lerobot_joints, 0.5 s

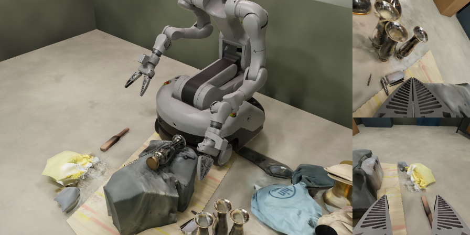R joints -99 0 12 -154 2 -57 9, 369 -297 399, 75 -3 -66, -2 -100 2, 119. L joints 56 10 -7 -97 -77 17 48, 577 365 277, 64 18 -75, 74 -40 54, 0. Camera 1588 1107 1470, -62 -55 -56, -66 75 0
{"right_j1.pos": -98.5, "right_j2.pos": 0.2, "right_j3.pos": 12.1, "right_j4.pos": -154.3, "right_j5.pos": 1.5, "right_j6.pos": -57.1, "right_j7.pos": 9.5, "right_grip.pos": 99, "left_j1.pos": 56.3, "left_j2.pos": 9.7, "left_j3.pos": -7.4, "left_j4.pos": -96.9, "left_j5.pos": -76.9, "left_j6.pos": 17.4, "left_j7.pos": 48.3, "left_grip.pos": 0}

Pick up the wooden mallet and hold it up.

{"right_j1.pos": -85.1, "right_j2.pos": -3.1, "right_j3.pos": 12.4, "right_j4.pos": -129.1, "right_j5.pos": -5.0, "right_j6.pos": -51.7, "right_j7.pos": 14.1, "right_grip.pos": 99, "left_j1.pos": 56.3, "left_j2.pos": 9.7, "left_j3.pos": -7.4, "left_j4.pos": -96.9, "left_j5.pos": -76.9, "left_j6.pos": 17.4, "left_j7.pos": 48.3, "left_grip.pos": 0}
